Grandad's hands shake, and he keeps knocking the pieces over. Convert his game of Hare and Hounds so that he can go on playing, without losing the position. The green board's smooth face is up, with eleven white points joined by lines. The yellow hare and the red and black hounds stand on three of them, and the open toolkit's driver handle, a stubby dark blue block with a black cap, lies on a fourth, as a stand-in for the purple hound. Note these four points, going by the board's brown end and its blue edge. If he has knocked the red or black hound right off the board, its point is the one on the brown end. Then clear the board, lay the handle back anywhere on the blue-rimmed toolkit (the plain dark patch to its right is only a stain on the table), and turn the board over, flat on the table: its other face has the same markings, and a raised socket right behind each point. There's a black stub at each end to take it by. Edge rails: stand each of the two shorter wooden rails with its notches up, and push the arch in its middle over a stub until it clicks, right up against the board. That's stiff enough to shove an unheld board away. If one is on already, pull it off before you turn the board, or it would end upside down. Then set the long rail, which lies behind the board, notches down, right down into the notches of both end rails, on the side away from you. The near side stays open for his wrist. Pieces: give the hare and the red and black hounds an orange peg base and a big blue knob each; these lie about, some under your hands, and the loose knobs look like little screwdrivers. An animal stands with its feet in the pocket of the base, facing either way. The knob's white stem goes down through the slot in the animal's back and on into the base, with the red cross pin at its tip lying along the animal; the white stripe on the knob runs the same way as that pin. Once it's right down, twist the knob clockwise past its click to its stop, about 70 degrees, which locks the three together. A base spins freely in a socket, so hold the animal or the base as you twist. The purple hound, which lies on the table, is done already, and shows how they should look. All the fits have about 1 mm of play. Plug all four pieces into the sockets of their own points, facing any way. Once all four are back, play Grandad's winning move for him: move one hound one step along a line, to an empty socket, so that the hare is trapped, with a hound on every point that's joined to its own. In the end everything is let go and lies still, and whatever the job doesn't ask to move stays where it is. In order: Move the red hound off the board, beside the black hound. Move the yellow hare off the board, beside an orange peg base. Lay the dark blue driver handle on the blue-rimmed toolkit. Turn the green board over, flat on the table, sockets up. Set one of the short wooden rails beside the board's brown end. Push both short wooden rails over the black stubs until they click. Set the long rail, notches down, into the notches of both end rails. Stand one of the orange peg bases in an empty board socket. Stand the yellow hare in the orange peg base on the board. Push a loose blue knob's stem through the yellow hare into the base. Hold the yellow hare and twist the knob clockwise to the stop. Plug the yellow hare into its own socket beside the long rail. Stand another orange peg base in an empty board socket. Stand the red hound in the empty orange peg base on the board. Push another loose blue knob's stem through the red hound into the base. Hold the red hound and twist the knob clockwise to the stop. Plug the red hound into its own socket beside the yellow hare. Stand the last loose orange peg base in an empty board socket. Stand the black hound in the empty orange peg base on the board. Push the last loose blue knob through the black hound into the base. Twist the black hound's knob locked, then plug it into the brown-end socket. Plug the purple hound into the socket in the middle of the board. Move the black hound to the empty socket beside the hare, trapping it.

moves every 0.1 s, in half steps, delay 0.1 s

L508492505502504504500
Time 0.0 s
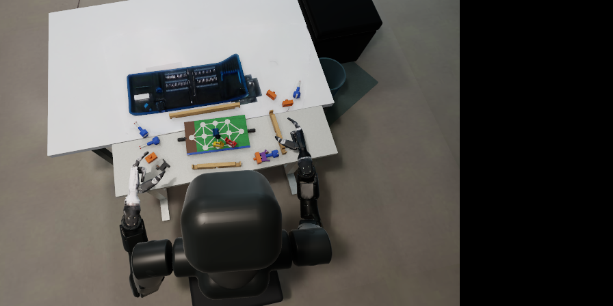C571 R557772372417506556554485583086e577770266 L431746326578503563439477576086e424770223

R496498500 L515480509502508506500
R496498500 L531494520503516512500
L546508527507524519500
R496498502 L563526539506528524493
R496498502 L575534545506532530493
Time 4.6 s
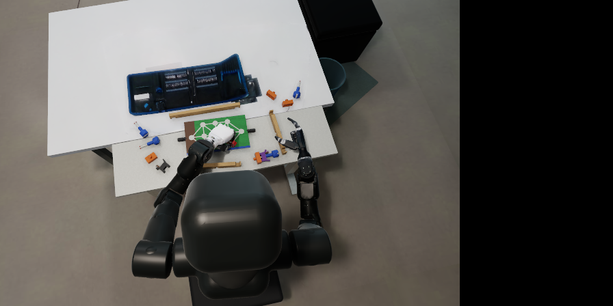C571 R557772372417506556554485583086e577770266 L502779360538593497547484587014e442763292

L481438463497496486490
L448446434497494482490
L418464412495492480490
L388490412493486485490
L375510417492484493490
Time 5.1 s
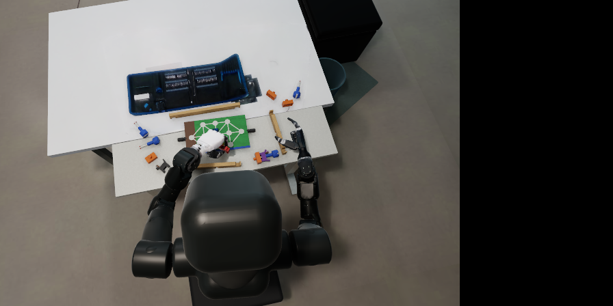C571 R557772372417506556554485583086e577770266 L493765346551586496542479588014e434765284

L367522429496484504490
L362530434497484510490
L360538444497482516490
L361544452499482518490
L368552461499484520490
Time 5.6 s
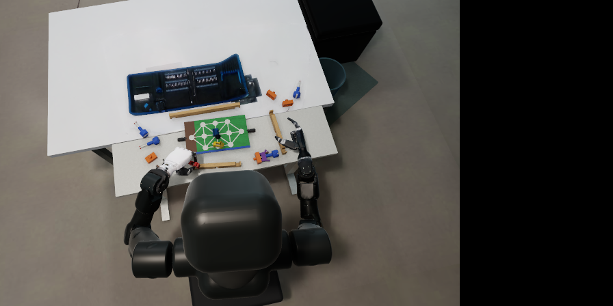C571 R557772372417506556554485583086e577770266 L462769331549587502530481593014e414767261

L374560465496484522490
L409562476495488516490e457474429
L439562484497492510490e476482448
L471542488498498506490
L489520489
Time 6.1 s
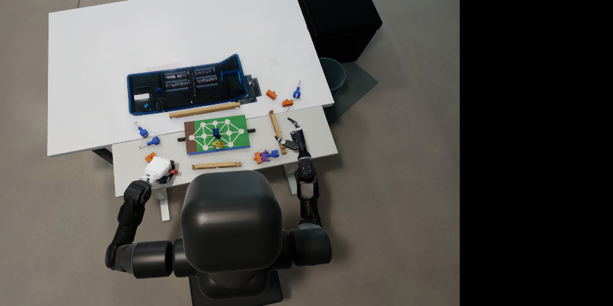C571 R557772372417506556554485583086e577770266 L441780327538592508523483596014e403762244

L496506496
hold
hold
L500510498498504506490
L502520498495506508490
L502514500496504506490
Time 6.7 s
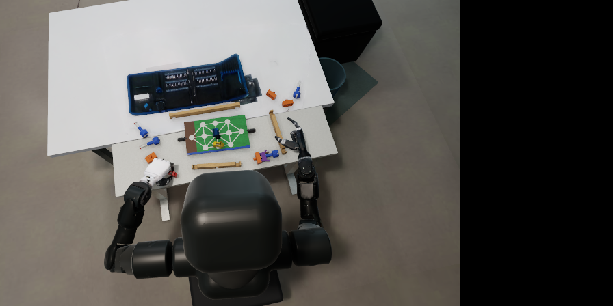C571 R557772372417506556554485583086e577770266 L440783326536593506525485596014e403762243

L500504500
L500500500500500502531
L498502500500500502531
L498502500498500500520
L498502500498500500506
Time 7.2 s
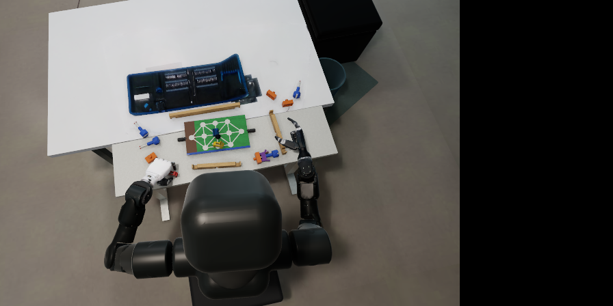C571 R557772372417506556554485583086e577770266 L440784326534594504526486595033e403762244

hold
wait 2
L500492498
L498482496
L494464500
L490450503
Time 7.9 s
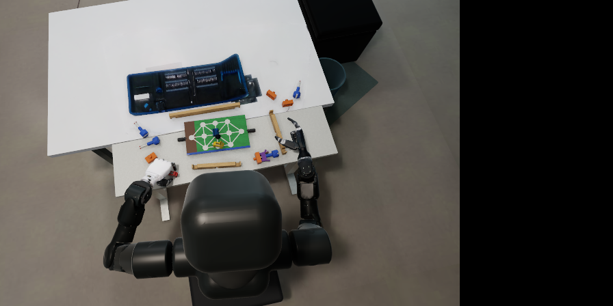C571 R557772372417506556554485583086e577770266 L440782325534594502527488596034e402761244

L491464507
L493484508
L498496504
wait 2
R498482498502498496500
R494466498503496492500
